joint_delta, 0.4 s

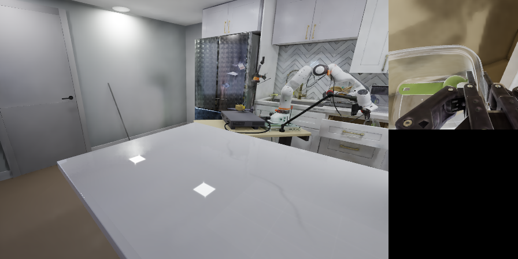R joints -32 33 -4 -103 65 148 -38, 624 -382 -54, 58 12 -81, 60 60 52, 13. Camera -1255 -1826 404, 13 94 -31, 99 -14 0

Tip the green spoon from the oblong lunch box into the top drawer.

R448514598471831646178487
